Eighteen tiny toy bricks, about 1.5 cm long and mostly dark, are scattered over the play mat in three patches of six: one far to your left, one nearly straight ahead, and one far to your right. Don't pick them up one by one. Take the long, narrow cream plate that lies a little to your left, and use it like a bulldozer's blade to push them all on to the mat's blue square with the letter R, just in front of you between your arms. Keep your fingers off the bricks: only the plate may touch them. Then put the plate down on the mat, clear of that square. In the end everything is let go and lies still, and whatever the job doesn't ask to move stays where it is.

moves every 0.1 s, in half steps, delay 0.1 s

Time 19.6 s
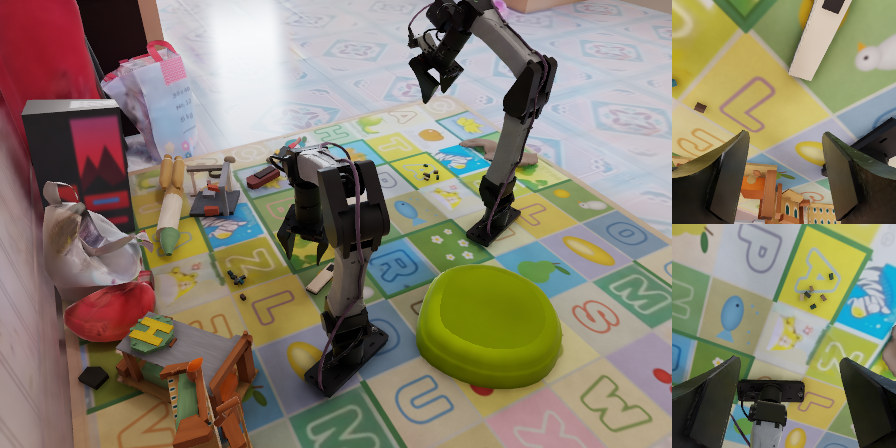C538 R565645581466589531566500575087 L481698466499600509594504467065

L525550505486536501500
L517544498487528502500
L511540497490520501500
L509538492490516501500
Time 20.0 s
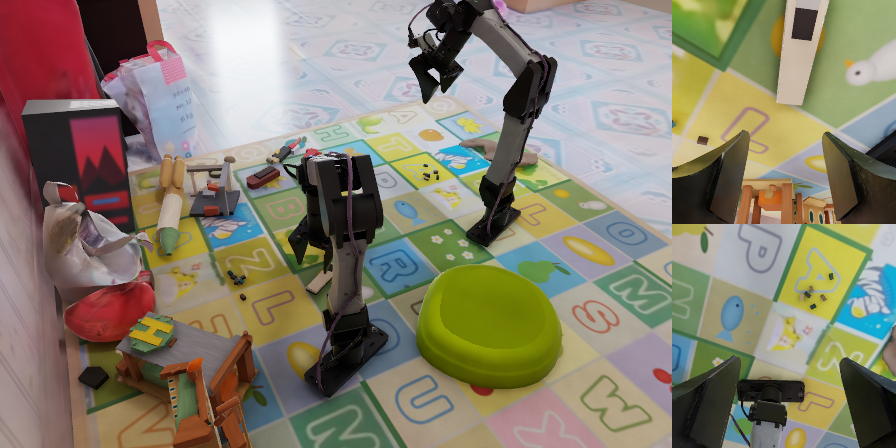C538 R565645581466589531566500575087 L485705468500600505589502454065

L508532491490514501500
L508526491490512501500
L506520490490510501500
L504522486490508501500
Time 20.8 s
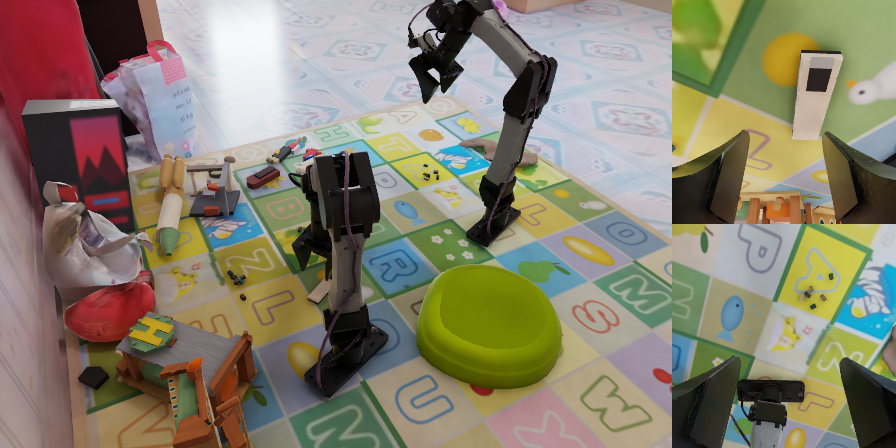C538 R565645581466589531566500575087 L486711469500600504586502449065

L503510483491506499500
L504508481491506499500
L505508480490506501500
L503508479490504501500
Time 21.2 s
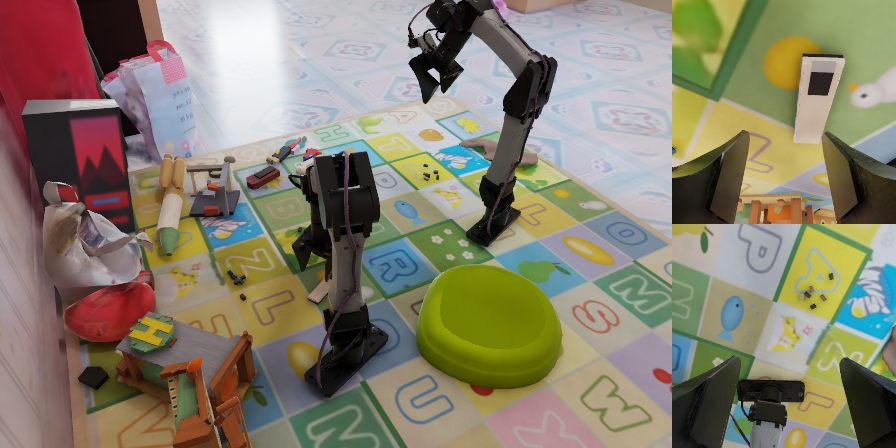C538 R565645581466589531566500575087 L486712469500600504586502449065

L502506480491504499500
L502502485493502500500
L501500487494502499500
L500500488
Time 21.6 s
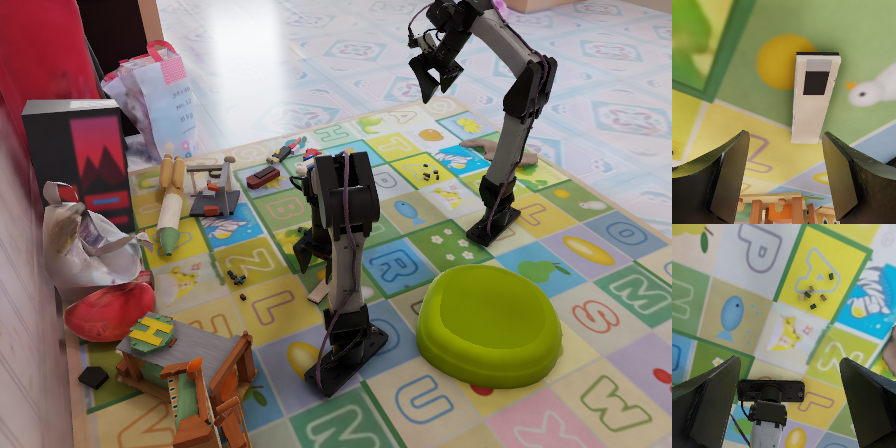C538 R565645581466589531566500575087 L486712468500600502585501447065

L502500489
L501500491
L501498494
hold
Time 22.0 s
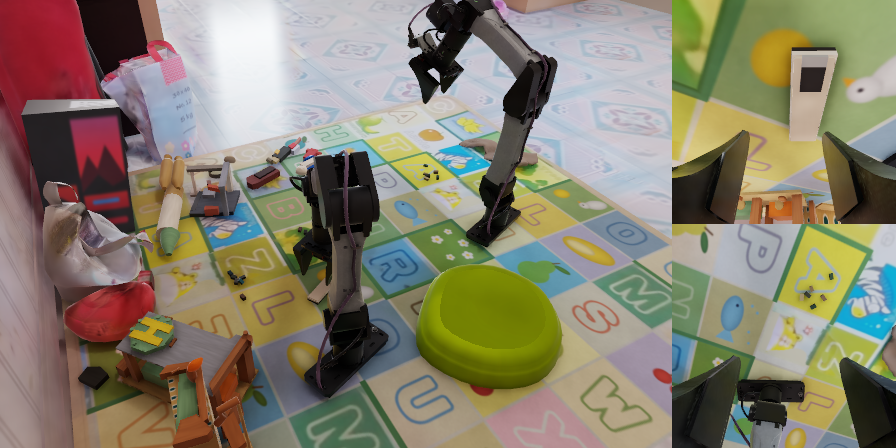C538 R565645581466589531566500575087 L486713467500600500584500446065

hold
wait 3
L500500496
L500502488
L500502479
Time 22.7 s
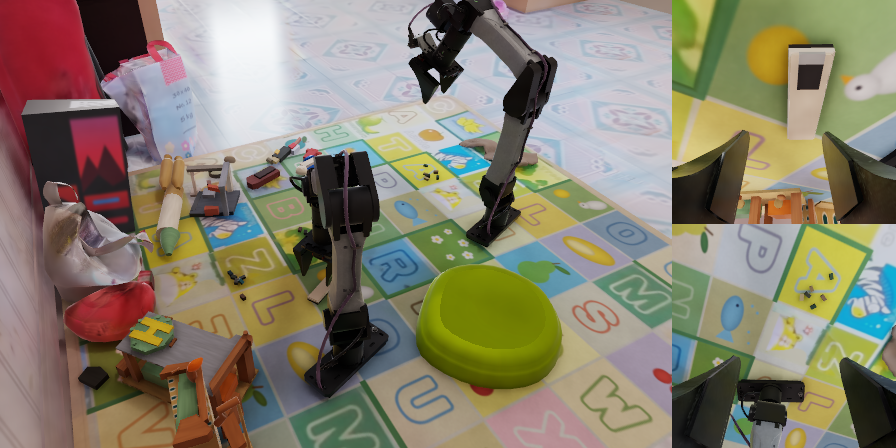C538 R565645581466589531566500575087 L487713466501600498584498446065

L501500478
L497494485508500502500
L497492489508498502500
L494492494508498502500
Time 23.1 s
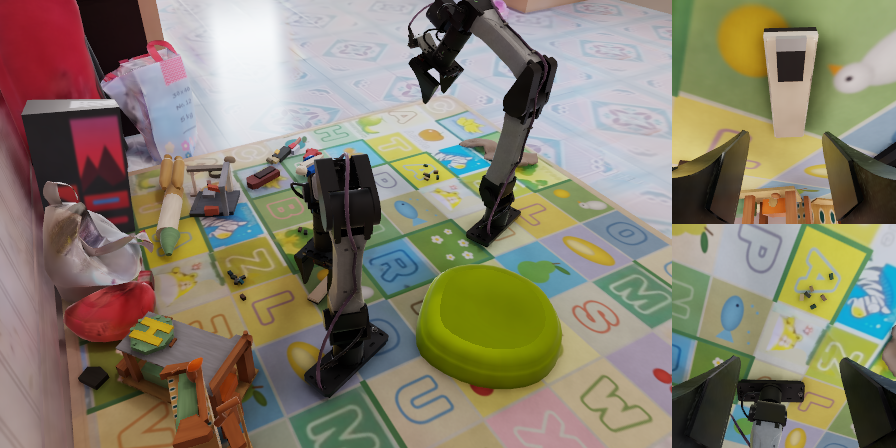C538 R565645581466589531566500575087 L488714461501600496584497446065

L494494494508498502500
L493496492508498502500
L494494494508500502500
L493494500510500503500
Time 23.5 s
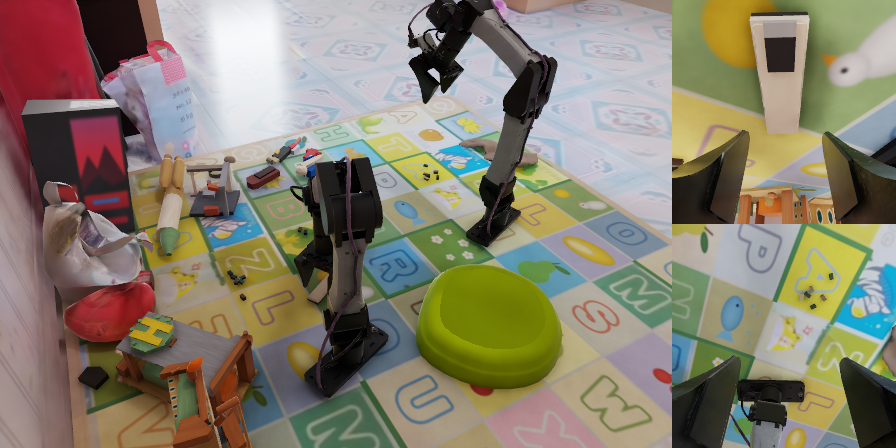C538 R565645581466589531566500575087 L488714458501600496584497446065

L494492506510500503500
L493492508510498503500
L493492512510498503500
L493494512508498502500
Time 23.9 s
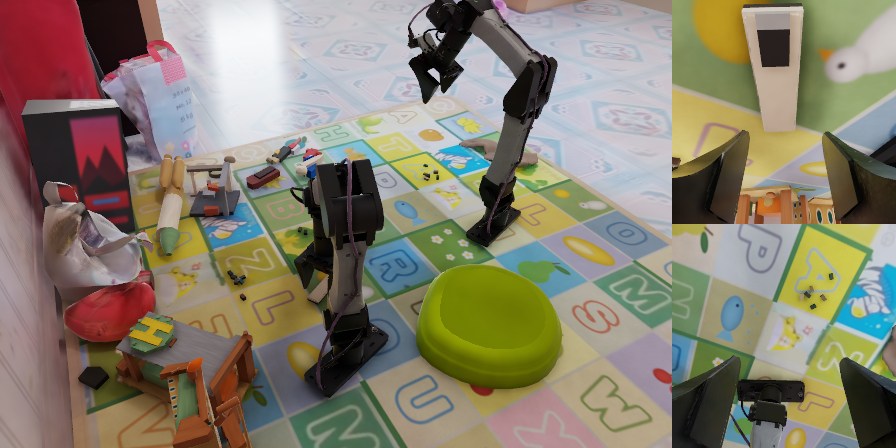C538 R565645581466589531566500575087 L488714458501600496584497446065

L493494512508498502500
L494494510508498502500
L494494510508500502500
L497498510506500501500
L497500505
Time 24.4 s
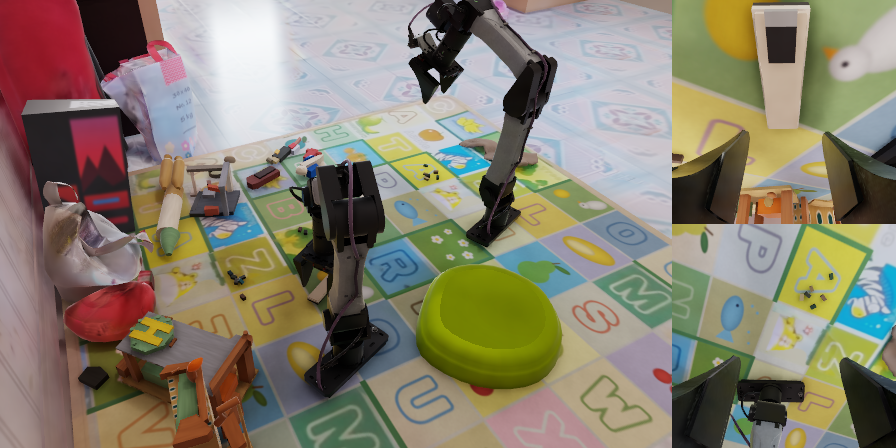C538 R565645581466589531566500575087 L487713459500600499585499447065

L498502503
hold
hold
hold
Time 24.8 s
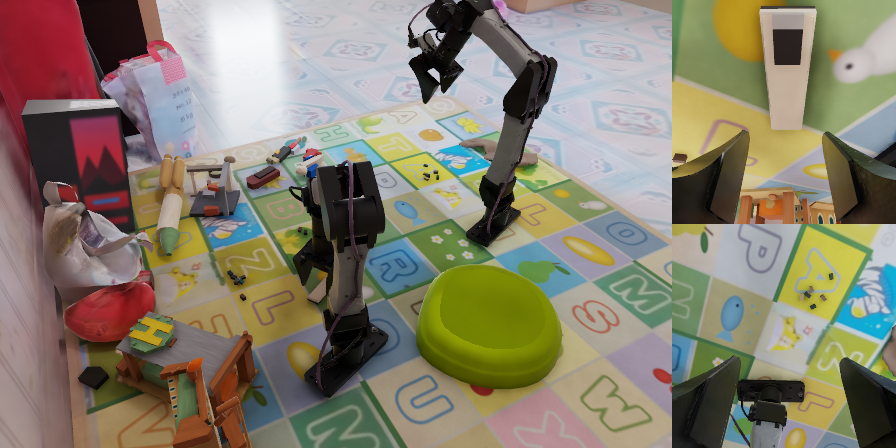C538 R565645581466589531566500575087 L487713459500600500585500447065

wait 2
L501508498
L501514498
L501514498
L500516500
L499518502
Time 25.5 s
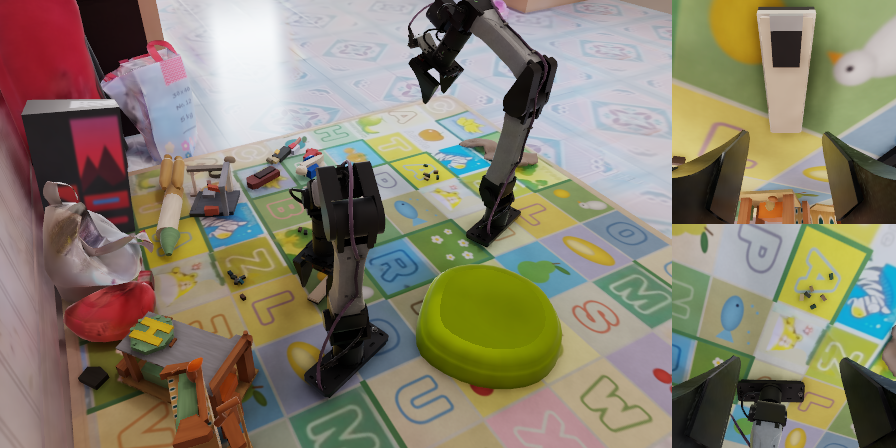C538 R565645581466589531566500575087 L487715459500600501585500447065

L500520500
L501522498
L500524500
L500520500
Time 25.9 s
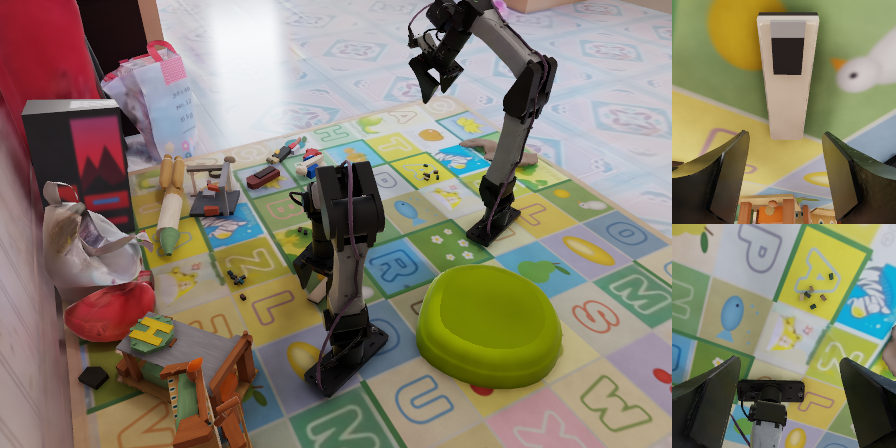C538 R565645581466589531566500575087 L487717459500600501585501447065

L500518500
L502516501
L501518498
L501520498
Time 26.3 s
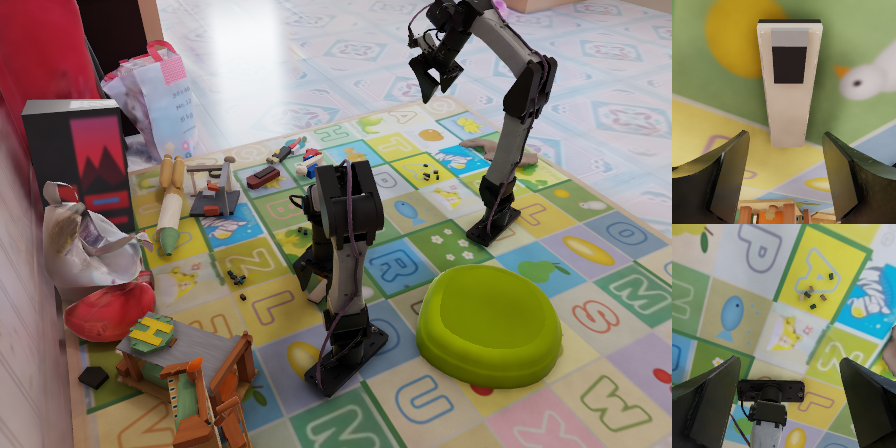C538 R565645581466589531566500575087 L487719459500600502585501447065

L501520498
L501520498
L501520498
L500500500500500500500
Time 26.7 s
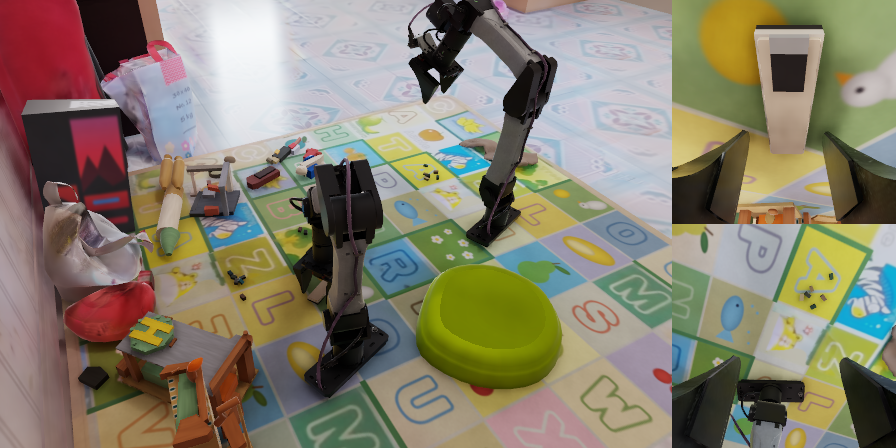C538 R565645581466589531566500575087 L487720459500600501585501447065

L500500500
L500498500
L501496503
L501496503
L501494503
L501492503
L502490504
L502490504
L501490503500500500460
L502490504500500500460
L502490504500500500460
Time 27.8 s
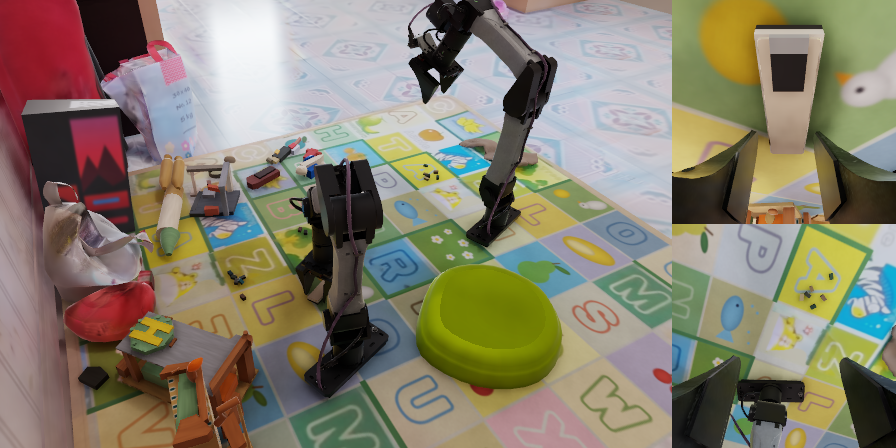C538 R565645581466589531566500575087 L487720459500600501585501447030

L502490504502500501471
L501490503502500501471
L501492503502498501471
R494504490496502502500 L501480503
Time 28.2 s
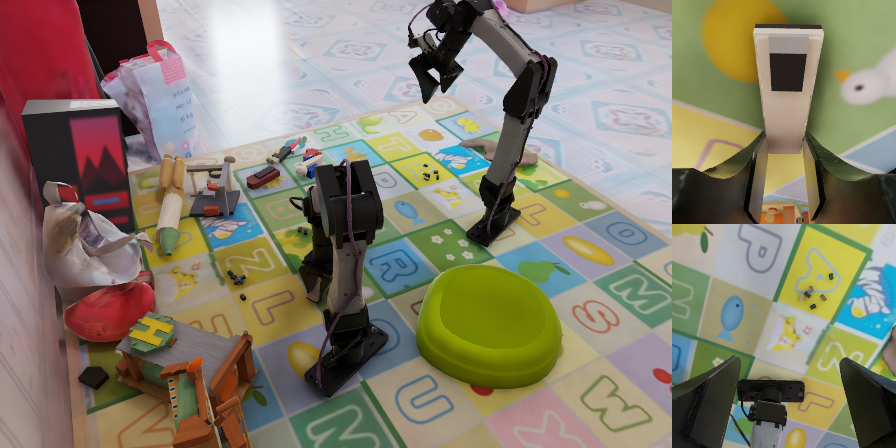C538 R565645581466589531566500575087 L486719459500600502585501447030

R490508478494502503500 L502468501
R476518454486506508494 L506450506500496496490
R464522430479506513494 L510438506498492492490
R469514438482508515500 L513452501496490491490
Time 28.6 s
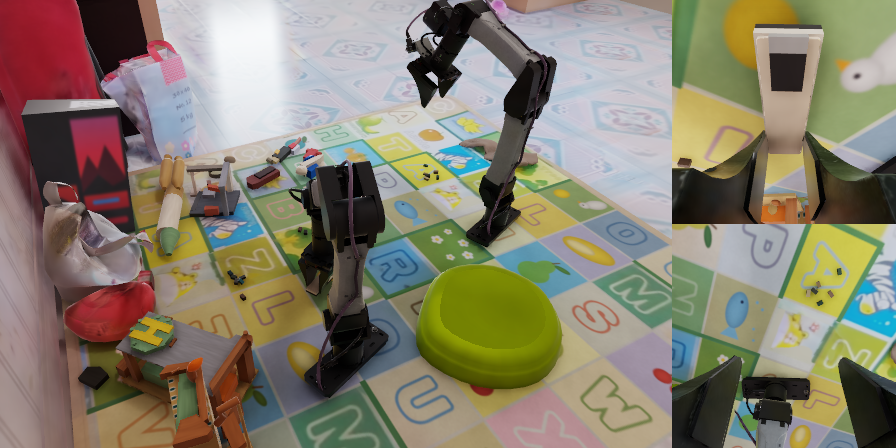C538 R562649576467591525567504574082 L486712462499600504585503447030

R466510436482510519495 L524466502493482484490
R461512428479512520495 L536478505491476476490
R460514430479510520500 L538484510492476474490
R455514425476510521494 L543492518490474469490
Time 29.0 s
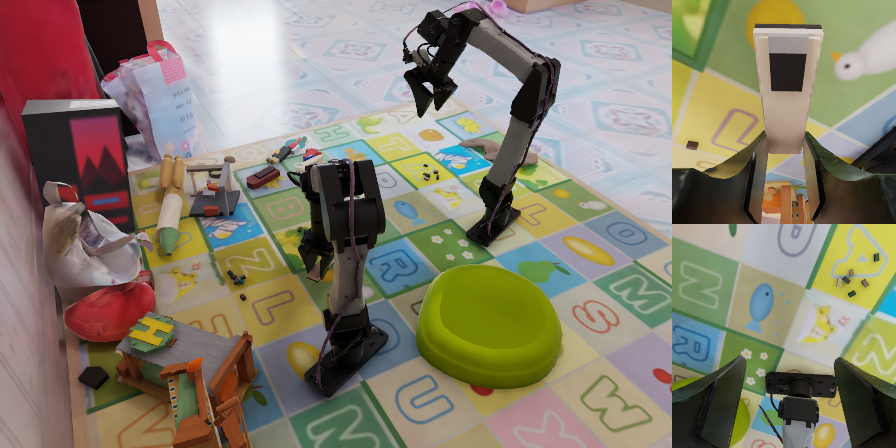C538 R558653566463591518569513571077 L488705465503600505588499453030

R454516424474512522495 L547496518488470465490
R456512428476512521500 L544498519489470468490
R455512425474512522495 L545496522491468467490
R452512423474514522495 L547494523491466464490
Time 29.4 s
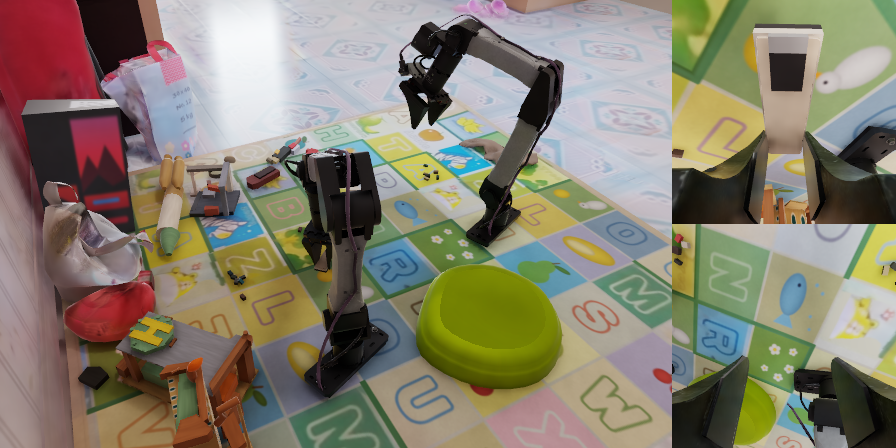C538 R553657556459591511571525566071 L492702469514599503592488463030

R458510429475512520500 L543496521490470466490
R454510427474512522494 L545494526491468464490
R453512426473514523494 L549492526490466462490
R455508430474512522500 L544494523491468464490
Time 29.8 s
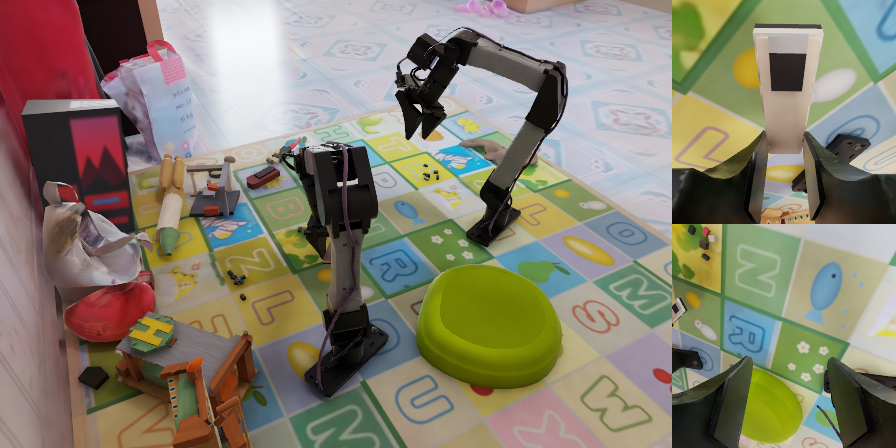C538 R548662545454589503572535560062 L496700474525597505594477476030

R453508426474512522495 L547492527491468464490
R449506424473514523495 L548490528489468463490
R455506430474512522500 L544492528491470464490
R453506429471512522494 L546490529491468464490
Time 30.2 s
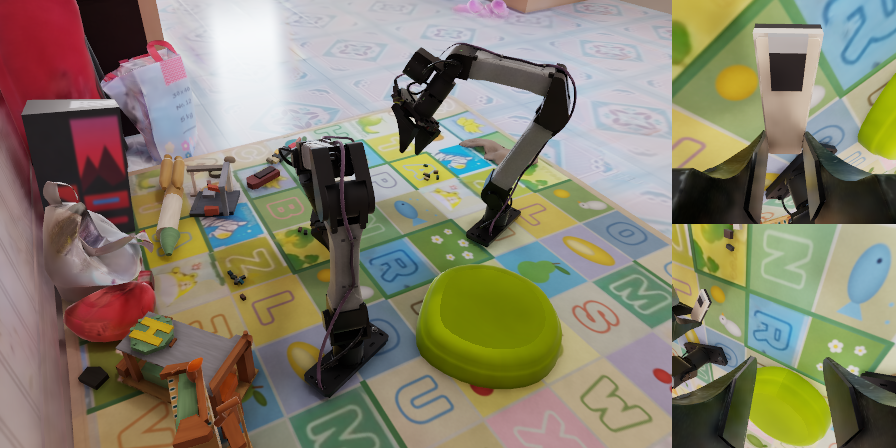C538 R543667534449586495572546552058 L501697479536593507593465488030

R447504428470514524495 L547490530490466462490
R452504431472510521500 L545490531491468464490
R452502428471512522495 L544488535492468463490
R448500426470512524495 L545486538493466461490
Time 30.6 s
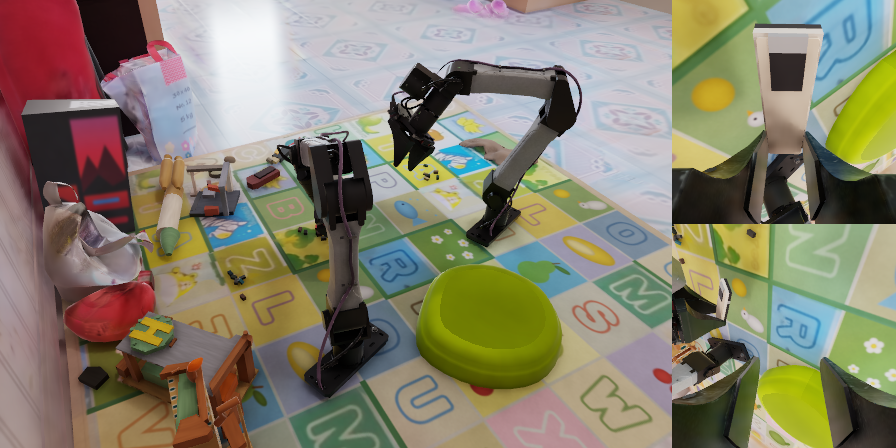C538 R537671525444582489572555543051 L505695482545589511589455501030

R454498432473512523500 L541488538493470464490
R451498430471512522494 L539488544493468464490
R445498428470514524495 L540488551496468463490
R449496436474512522500 L535490548499472467490
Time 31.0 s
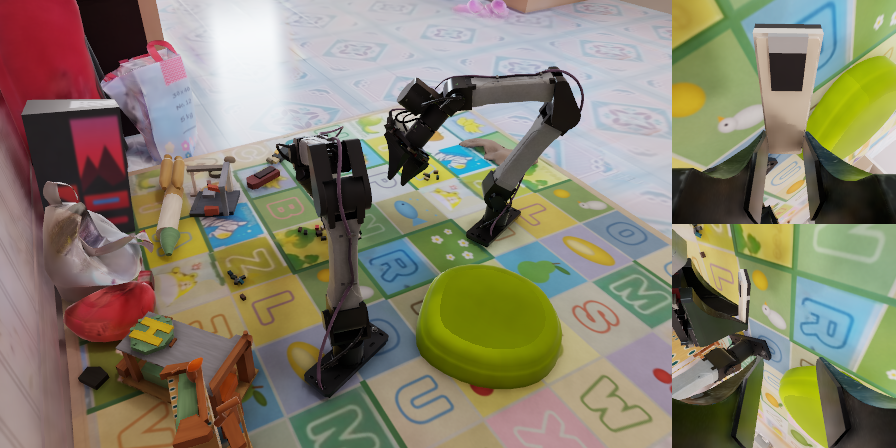C538 R533676513439577481570564534043 L510692485554583514582445515030

R445500447478512522500 L530492543501476470490
R440500460482514519500 L526496538501480475490
R444506465485512517500 L521498535501484478490
R447512476490510513500 L516502528501490482490
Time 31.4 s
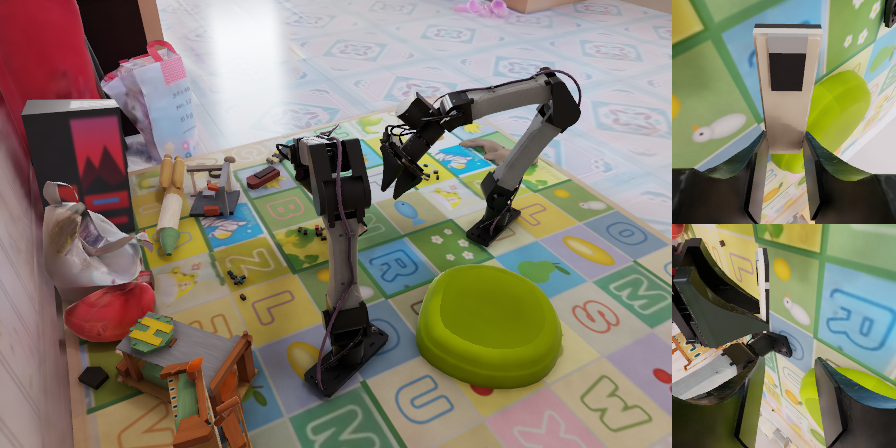C538 R527679505434571475567570525043 L513690489558579519576439523030

R452510486494508510500 L515504522502494485490
R457508491497506510500 L511506520502496485490
R463508492498504508500 L511506520504496486490
R470508492498504508500 L511508520503496488490
